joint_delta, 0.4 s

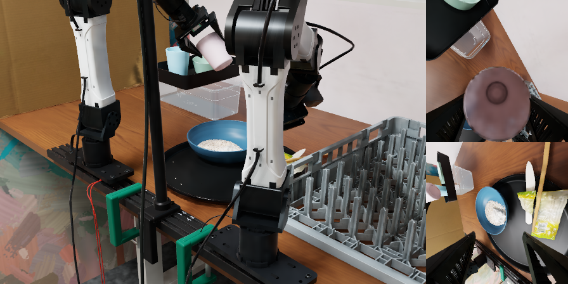R joints 28 84 52 -22 -27 48, 292 -16 154, 26 65 -71, -10 -71 -69, 71. L joints 15 88 79 -47 24 -40, 396 291 251, 61 -24 -75, 52 -59 62, 73. Camera -522 -701 546, 63 67 -40, 73 -68 -1

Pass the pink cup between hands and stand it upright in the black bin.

R567542581372683461459 L523574611458336657481
